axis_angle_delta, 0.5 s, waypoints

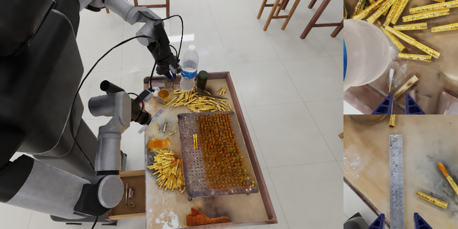R 241 132 60, 32 41 -85, 79 -61 0, 29. L 354 366 61, 37 -15 -92, -78 -58 -22, 14. Camera 356 -321 825, -1 53 -85, 100 2 0

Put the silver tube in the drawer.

right position: 0.1 0.8 -0.4; rotation: -0.14 -0.55 -0.83 0.2; gripper: 3.0
left position: 0.5 1.3 -0.5; rotation: -0.04 0.02 1.00 1.4; gripper: 1.3
